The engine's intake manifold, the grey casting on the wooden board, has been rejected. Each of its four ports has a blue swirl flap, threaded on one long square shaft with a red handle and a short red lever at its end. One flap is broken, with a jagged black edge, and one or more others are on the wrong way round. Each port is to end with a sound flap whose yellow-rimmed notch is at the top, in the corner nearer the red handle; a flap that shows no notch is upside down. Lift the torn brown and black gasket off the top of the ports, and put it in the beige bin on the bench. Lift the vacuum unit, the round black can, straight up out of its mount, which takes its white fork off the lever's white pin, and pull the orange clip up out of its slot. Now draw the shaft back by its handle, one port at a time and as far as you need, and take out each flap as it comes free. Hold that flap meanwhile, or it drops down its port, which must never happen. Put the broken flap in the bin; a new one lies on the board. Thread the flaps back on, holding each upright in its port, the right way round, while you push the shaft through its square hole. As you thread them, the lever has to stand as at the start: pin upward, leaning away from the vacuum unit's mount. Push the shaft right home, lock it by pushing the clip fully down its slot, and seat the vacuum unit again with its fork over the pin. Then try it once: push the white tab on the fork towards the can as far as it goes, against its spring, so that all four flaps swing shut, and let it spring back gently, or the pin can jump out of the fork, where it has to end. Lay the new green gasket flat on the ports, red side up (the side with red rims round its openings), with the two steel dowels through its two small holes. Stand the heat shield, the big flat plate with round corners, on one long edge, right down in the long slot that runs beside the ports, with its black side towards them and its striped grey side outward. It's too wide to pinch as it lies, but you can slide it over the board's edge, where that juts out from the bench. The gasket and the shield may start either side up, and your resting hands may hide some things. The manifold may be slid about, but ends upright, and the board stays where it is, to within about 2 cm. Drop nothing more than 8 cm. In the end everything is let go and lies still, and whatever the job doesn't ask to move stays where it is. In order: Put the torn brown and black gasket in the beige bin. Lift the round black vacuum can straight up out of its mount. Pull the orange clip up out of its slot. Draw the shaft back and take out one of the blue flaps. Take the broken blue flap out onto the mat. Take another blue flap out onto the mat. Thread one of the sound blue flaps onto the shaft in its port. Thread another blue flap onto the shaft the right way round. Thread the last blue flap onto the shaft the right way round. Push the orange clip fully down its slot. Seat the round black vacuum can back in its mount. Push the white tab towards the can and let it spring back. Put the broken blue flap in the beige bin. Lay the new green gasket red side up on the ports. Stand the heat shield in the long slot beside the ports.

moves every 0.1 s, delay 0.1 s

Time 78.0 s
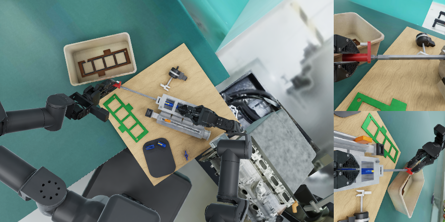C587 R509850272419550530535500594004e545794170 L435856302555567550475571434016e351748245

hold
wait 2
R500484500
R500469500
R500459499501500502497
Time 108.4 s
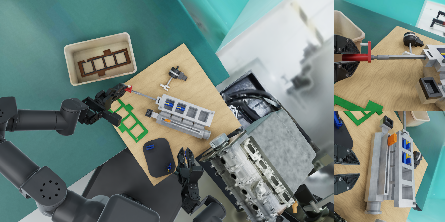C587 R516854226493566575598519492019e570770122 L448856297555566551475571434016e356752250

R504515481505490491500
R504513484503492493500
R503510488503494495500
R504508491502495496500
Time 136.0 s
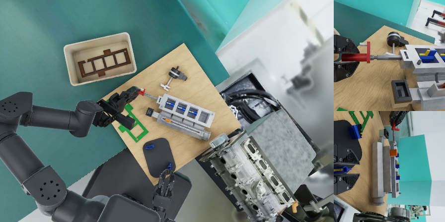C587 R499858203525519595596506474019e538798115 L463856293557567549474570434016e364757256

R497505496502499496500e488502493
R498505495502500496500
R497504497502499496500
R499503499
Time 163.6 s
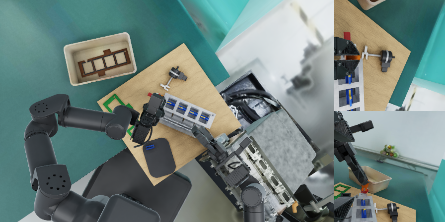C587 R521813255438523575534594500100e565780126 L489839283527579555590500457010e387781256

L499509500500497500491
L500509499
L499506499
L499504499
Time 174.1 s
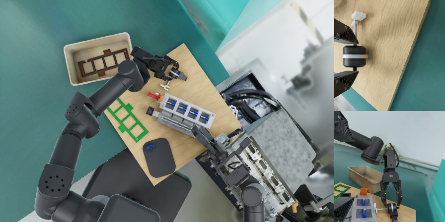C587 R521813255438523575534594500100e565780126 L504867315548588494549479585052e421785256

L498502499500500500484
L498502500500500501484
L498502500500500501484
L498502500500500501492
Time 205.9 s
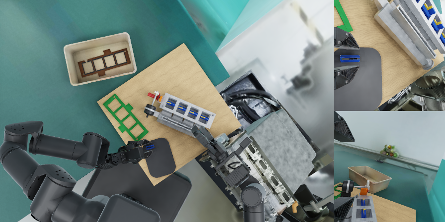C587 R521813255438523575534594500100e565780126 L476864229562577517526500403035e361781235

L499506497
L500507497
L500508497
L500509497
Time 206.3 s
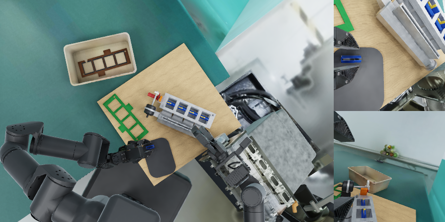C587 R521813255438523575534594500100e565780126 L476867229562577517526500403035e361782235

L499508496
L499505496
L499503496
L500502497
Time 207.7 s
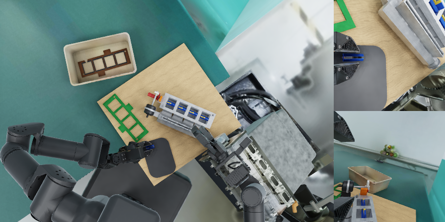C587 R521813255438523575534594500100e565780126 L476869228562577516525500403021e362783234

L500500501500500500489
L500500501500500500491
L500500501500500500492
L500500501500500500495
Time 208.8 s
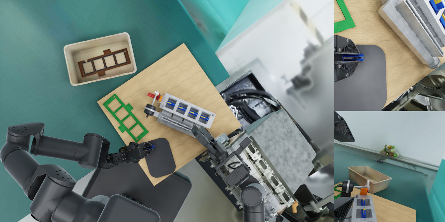C587 R521813255438523575534594500100e565780126 L475868228562577515525499403015e361782235

L495465511498503499500
L489472518496507499500
L482480529495508500500
L483483529494508500500
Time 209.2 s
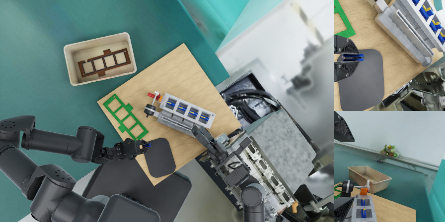C587 R521813255438523575534594500100e565780126 L472858231563578506518493402015e357772240

L481486533495507501500
L481487533496507501500
L482489535497507500500
L483490535497506500500
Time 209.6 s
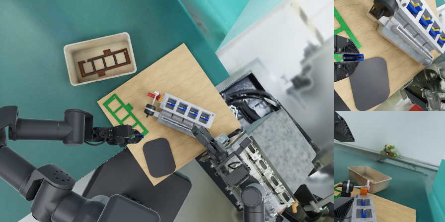C587 R521813255438523575534594500100e565780126 L464852242562578491506484402015e353759244

L483491536497505501500
L484491536498505501500
L485493536499504500500
L486494536500503500500
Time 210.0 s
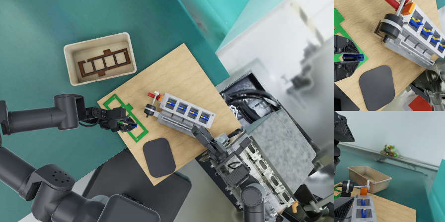C587 R521813255438523575534594500100e565780126 L457849254560578481498478402015e352752245

L487495536500503501500
L488495537501502501500
L490496537502502501500
L490497536
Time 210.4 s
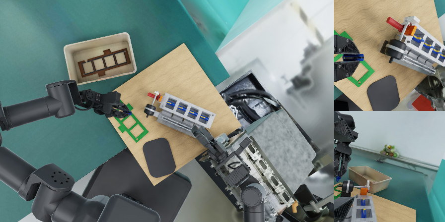C587 R521813255438523575534594500100e565780126 L451847268558578478494477403015e352751246

L492497536502501500500
L491497536
L492497536502501500500
L492498537503501501500
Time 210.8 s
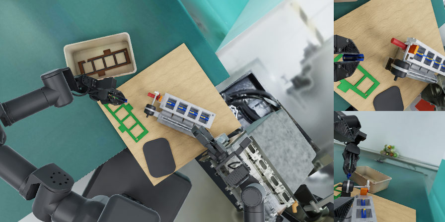C587 R521813255438523575534594500100e565780126 L447846282557579478492479403015e354754248

L494499537504500501500
L495500537504499500500e508514503
L495500536505498500500e508515502
L495502534504498500500
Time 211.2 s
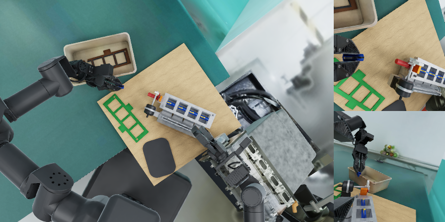C587 R521813255438523575534594500100e565780126 L443846297556581483492484402015e357758250

L494503533504498501500
L495502536505498501500
L496501536505498501500
L496502536505498501500
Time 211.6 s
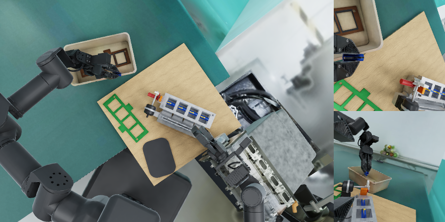C587 R521813255438523575534594500100e565780126 L440847311554583489495490401015e362762252

L496504535505498501500
L496506535506497501500
L498517526505498500500
L500526519503499500500
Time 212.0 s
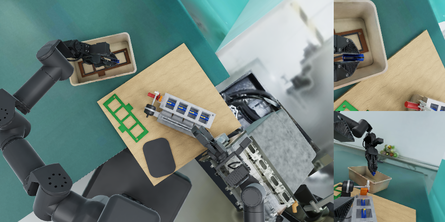C587 R521813255438523575534594500100e565780126 L438850326553584498498498400015e368766255

L500532508
L501527503
L500523500
L501513500
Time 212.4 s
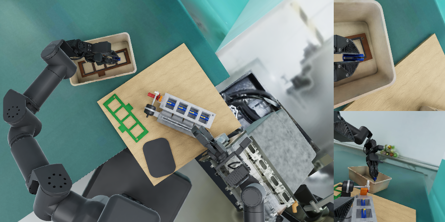C587 R521813255438523575534594500100e565780126 L438860329553585499499500400015e374772256

L501511500
L501512500
L502513499
L502510499
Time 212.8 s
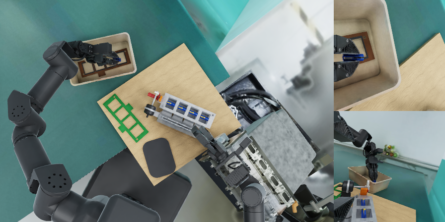C587 R521813255438523575534594500100e565780126 L438865329553585499499500400015e377774256

L502508500
L501508500
L501508500
L502508500
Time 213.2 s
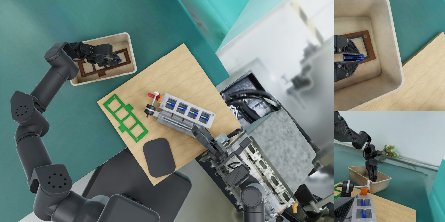C587 R521813255438523575534594500100e565780126 L437868329553585499499500400015e379776256

L502505500
L502502500
hold
hold
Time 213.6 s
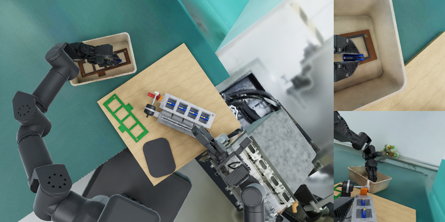C587 R521813255438523575534594500100e565780126 L438870329553585499499500400015e380776256

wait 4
L501500500500500500517
L500500500500500500517
L500500500500500500514
L500500499500500500505
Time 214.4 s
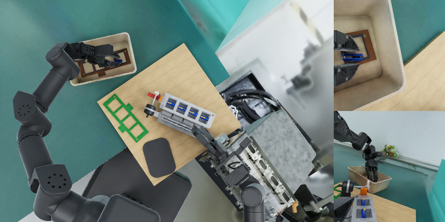C587 R521813255438523575534594500100e565780126 L438870329553585499499500400028e381777256

hold
hold
L497501500
L497481500
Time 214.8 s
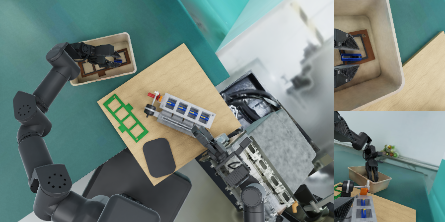C587 R521813255438523575534594500100e565780126 L439870329554584499498500400031e380776256

L498461499
L499450500
L501451497
L503465486500506498540
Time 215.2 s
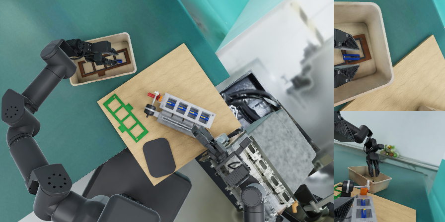C587 R521813255438523575534594500100e565780126 L438855329553585499499500400031e372770256

L506476476499510496540
L505494466497512495540
L505503464498513494531
L504509463497513495519
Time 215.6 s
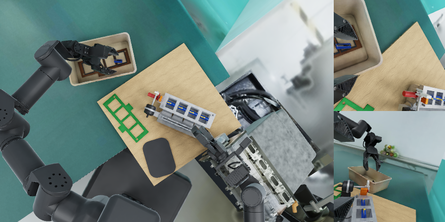C587 R521813255438523575534594500100e565780126 L441847319558581491485499401074e366765254

L504510462497513496510
L504511463498512496500
L503511462498512496500
L503512462497513496500
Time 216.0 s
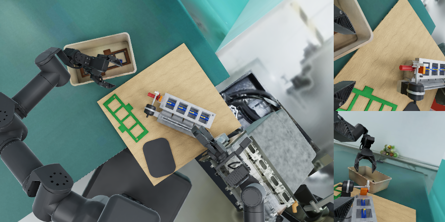C587 R521813255438523575534594500100e565780126 L443850305561576478467499405089e364767251

L504512463498513496500e501512493
L505513464498511497500
L505512464498511497500
L505512463498512497500
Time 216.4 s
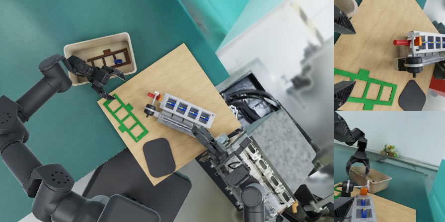C587 R521813255438523575534594500100e565780126 L445854291560572466451499413089e364771249

L504514463498511497500
L503515463498510498500
L503515464498511498500
L504513466498510498500
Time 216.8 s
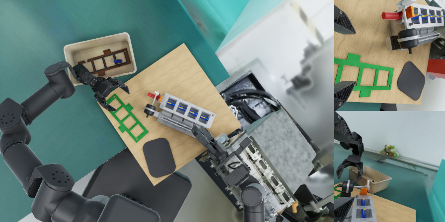C587 R521813255438523575534594500100e565780126 L447859277557569455438500422089e365774248

L503512472499508499500
L502510477499506500500
L503505486499503499500
L502504488499503499500
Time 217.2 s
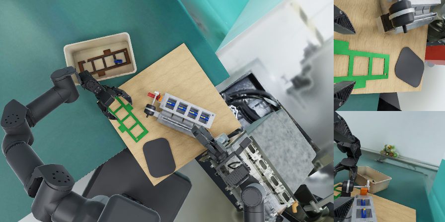C587 R521813255438523575534594500100e565780126 L449863267553568449430500428089e366777247

L501505488500504500500
L500506488499503500500
L501504489499503500500
L500505490
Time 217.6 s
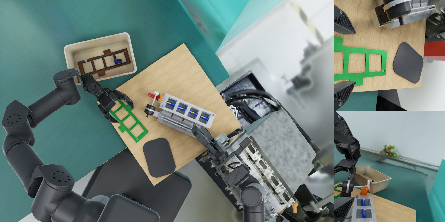C587 R521813255438523575534594500100e565780126 L449864263551567447427501431089e367778246

L500504491499502500500
L500504491499502500500
L500504491499503500500
L500503494
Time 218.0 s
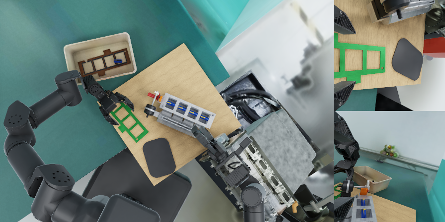C587 R521813255438523575534594500100e565780126 L449866260550567445426500433089e368779246

L500501497
hold
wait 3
L498507500
L498513499
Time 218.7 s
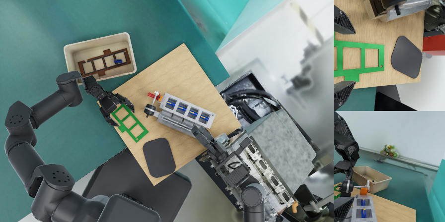C587 R521813255438523575534594500100e565780126 L449867259549567444425500434089e368780246

L499514499
L500508500
L501507501
L501507500
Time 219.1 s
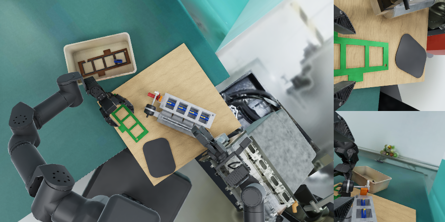C587 R521813255438523575534594500100e565780126 L449871259549567444425499434089e371782245

L501508500
L501507501
L502507501
L501507500
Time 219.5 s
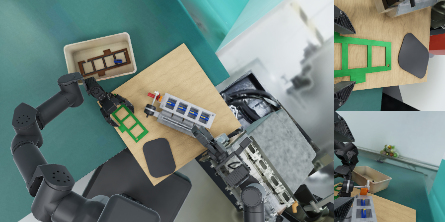C587 R521813255438523575534594500100e565780126 L448874259549567444425499434089e372784245

L501504500
hold
hold
hold
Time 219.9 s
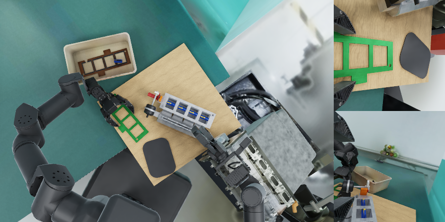C587 R521813255438523575534594500100e565780126 L448875258548567444425499434089e373784245

hold
L501500500501500500492
L500500500501500500492
L499500500500500500484
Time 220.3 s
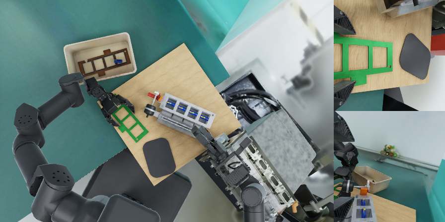C587 R521813255438523575534594500100e565780126 L449875259549567444425500434086e373784245

L498501500500499500484
L499501500500499500484
L499502500500499501484
L499502500500500501492
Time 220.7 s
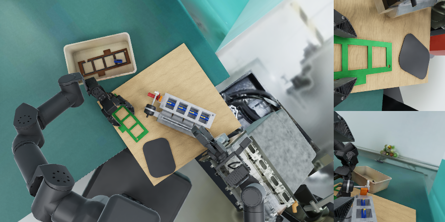C587 R521813255438523575534594500100e565780126 L449874259549567444425501434078e373784245

L499502500500500501492
L499502499500500500492
L498502499
L499502500
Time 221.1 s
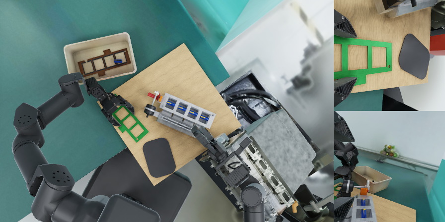C587 R521813255438523575534594500100e565780126 L449874259549567444424501434078e373784245

L499502500
L499502500
L498503499
L498503499
L499502500
L499487500
L499473499
L499476500
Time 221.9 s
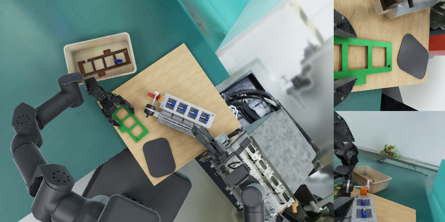C587 R521813255438523575534594500100e565780126 L449871259549567444425500434078e371782245

L502479495505502494490
L505475490508503489490
L504474487510504486490
L505477486511504485490
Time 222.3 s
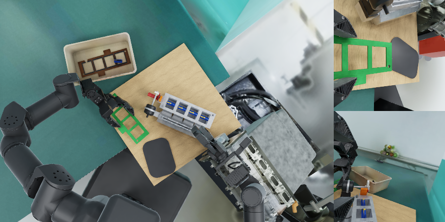C587 R521813255438523575534594500100e565780126 L451861257555566449424515437078e364776244

L505479485510504486490
L506478486510505486490
R495499494499496501500 L508478487510505485490
R489498488498492503500 L510477488510505484490
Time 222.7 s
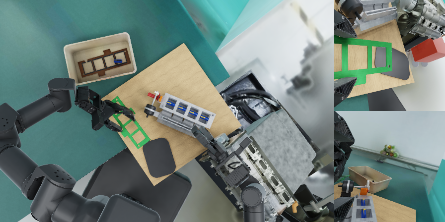C587 R521813254437523574534594500100e565779126 L454852252566560455427541446078e358771243

R488498486498491504500 L511478489510505484490
R488498486498491504500 L512477490509504484490
R488498486498491503500 L513477490509504484490
R488498487499491503500 L514477490509505484490
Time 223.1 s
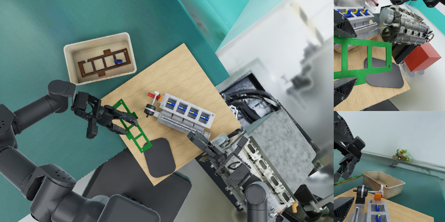C587 R515812248426521564529596501100e567779129 L460843248577549459436565458078e356769241

R487497487499490504500 L515477490509505484490
R487498486498490504500 L517476490509504483490
R488498487499491503500 L518475490508504483490e502512492
R487498487499491503500 L518475491508504483490e504516492
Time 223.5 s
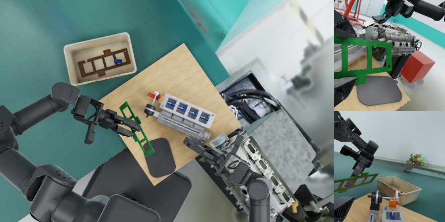C587 R510811242417518553523597503100e567778133 L466834244584536459451583472078e356771240

R487498487498490504500 L519475492508504483490
R487498487498490504500 L519475492509504483490
R487498487499491503500 L521475492508504482490
R487498486499491503500 L521475492508504482490
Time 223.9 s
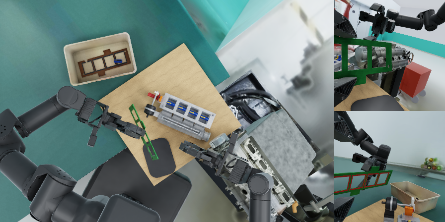C587 R504811236410514540517598503100e567779138 L473825241588520457472595486078e359777237

R488498487498491503500 L520476494507503484490
R490498490499492503500 L518477497506502486490
R492498493499494502500 L514482497505502489490
R496499496499497501500 L508489498503501493490
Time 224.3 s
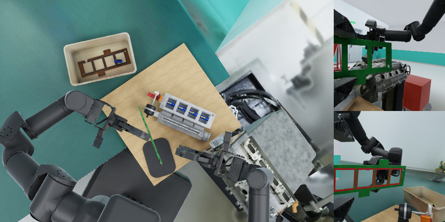C587 R500810231405511529512599503100e567780142 L480817238589505455492600496078e363783236

R496499497500498501500e505493503 L507491499503501494490
R496500495500497501500e506492504 L507491499503501494490
R496501494499496500500 L508489499503501494490
R497500496 L507491499502501495490
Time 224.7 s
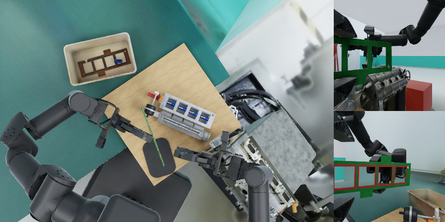C587 R498810229404510525511599503100e568779143 L483814237588500453500600500078e365785235

R497500498500498501500 L506492500502500496490
R497500497 L505493500502500496490
R497500497500498501500e505492504 L505493500502500496490
R497500496499498501500e506490504 L505494499501501496490
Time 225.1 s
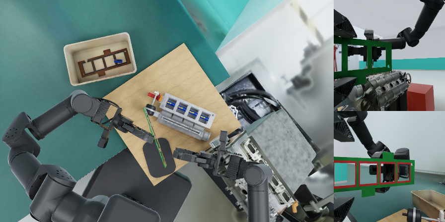C587 R496809228403508522509600503100e568778145 L485812237588496452506600502078e367787235

R499501497 L504494500501501497490
L502497500
hold
hold
